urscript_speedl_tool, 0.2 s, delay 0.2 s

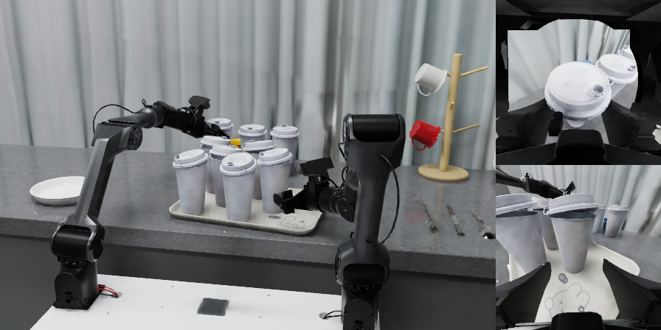R 113 446 1184, -52 20 83, 84 -3 54, 89. L -98 393 1566, 68 44 58, 65 0 -76, 76. Camera 513, 0 30 95, 100 0 0

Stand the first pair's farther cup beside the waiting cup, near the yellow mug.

speedl(in_tool([0.000, 0.000, 0.000, 0.00, 0.00, 0.00]), a=5) # right
rq_move(24) # right
speedl(in_tool([-0.001, 0.000, 0.001, -0.01, 0.01, -0.01]), a=5) # left
rq_move(69) # left
